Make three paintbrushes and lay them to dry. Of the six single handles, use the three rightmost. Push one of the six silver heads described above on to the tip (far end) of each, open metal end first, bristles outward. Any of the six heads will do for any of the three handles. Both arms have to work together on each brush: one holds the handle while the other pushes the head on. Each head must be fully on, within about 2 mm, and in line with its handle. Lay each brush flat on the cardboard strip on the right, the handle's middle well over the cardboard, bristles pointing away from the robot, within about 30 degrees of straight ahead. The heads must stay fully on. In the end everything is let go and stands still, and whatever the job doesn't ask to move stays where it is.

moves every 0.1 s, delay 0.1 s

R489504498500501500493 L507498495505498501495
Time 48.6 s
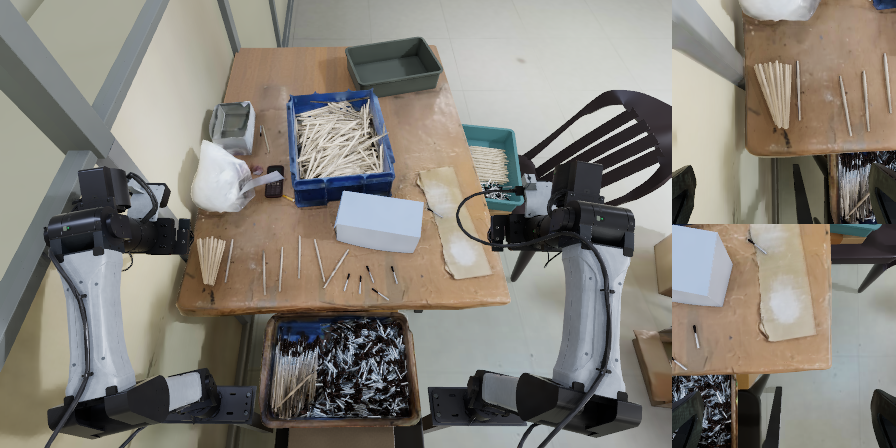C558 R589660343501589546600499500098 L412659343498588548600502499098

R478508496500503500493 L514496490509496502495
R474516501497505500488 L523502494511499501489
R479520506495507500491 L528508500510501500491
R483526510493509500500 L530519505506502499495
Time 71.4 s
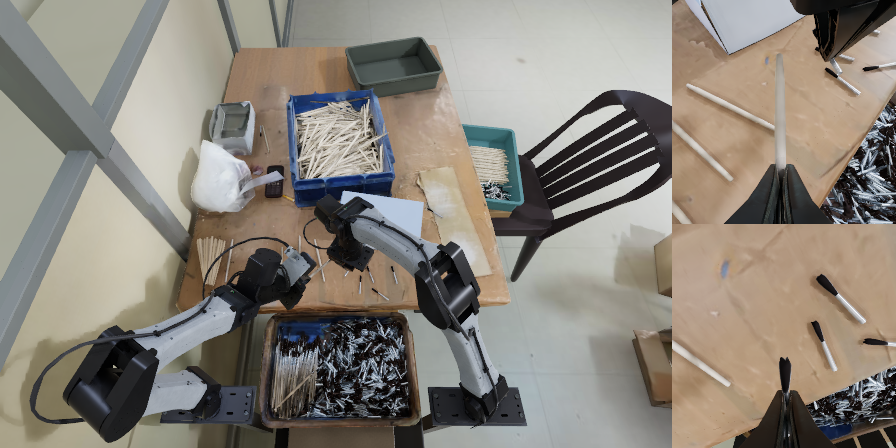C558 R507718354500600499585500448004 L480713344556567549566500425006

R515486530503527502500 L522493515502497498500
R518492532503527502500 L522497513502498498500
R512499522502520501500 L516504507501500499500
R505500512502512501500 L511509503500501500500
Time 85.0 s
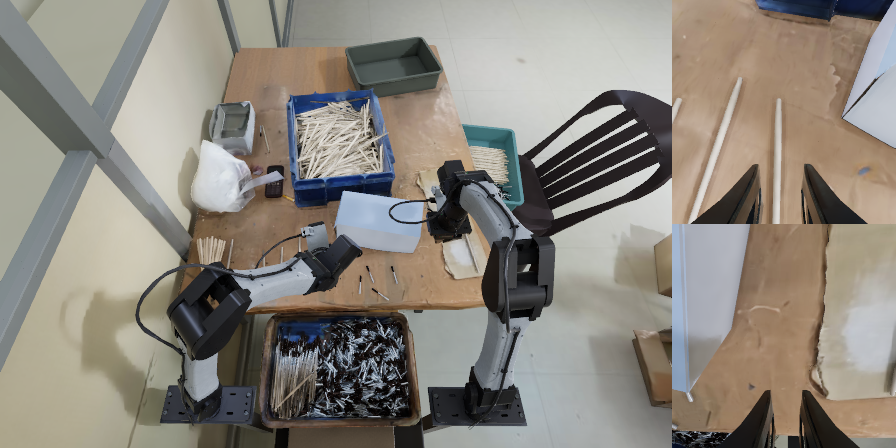C558 R566713370498600503600502506018 L485719367486569571597494525025

R475487475502507499500 L497516495496502505500
R475488475502507499500 L497516495496502505500
R476489473501508499500 L497516495496502505500
R478489471499508498500 L497517495496502505500
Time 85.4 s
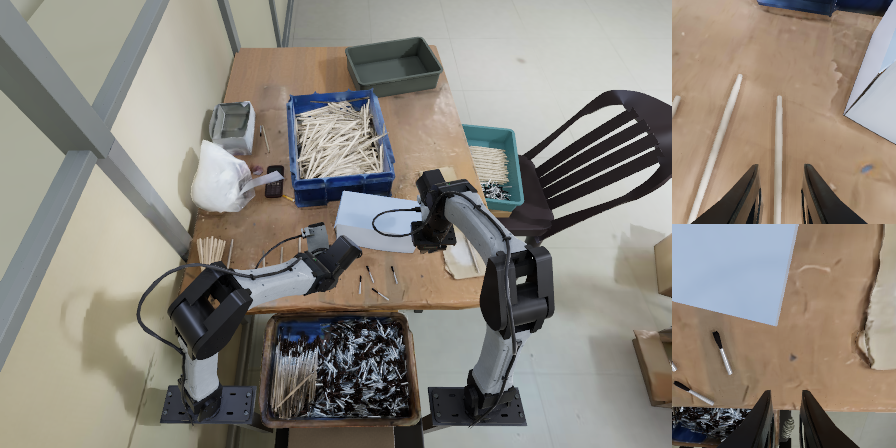C558 R555711361497600502600503503018 L485720367486570570597494525025

R481490471498508498500 L496517495496502505500
R479492475499508498500 L496517495496502506500
R478493479501508499500 L496517495497502505500
R479494483502507499500 L497516495497502505500
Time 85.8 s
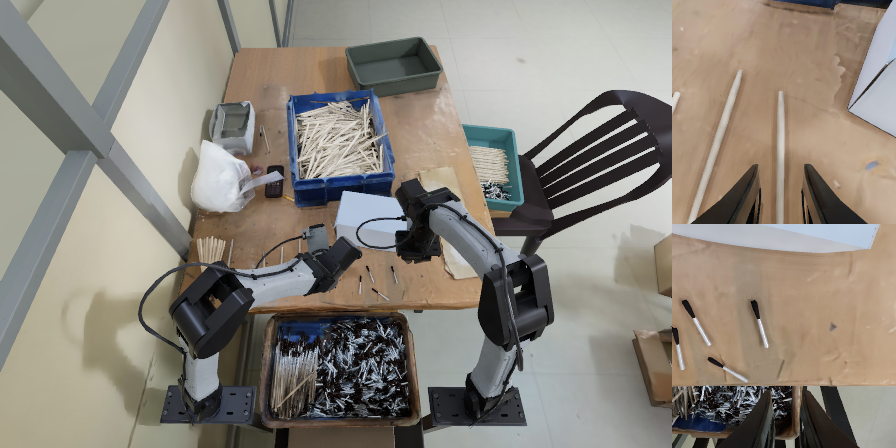C558 R544710353497600501600503500018 L485722366486570570597495524025

R487494487502507499500 L497515495497502505500
R496500492501506498500 L497514496497502505500
R502506496500505498500 L497514496497502505500
R504510498500504497500 L497514496497501505500
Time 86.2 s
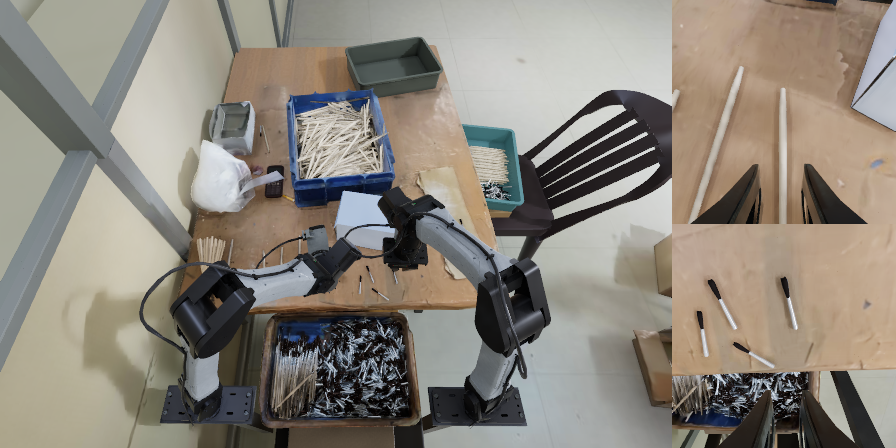C558 R538710349497600500600503497018 L485722366486571569597496524025

R505511498499503497500 L497514496497501504500
R505512497498503496500 L497513496497501504500
R506513498498502496500 L497513496497501504500
R506515498497502496500 L497513496497501504500
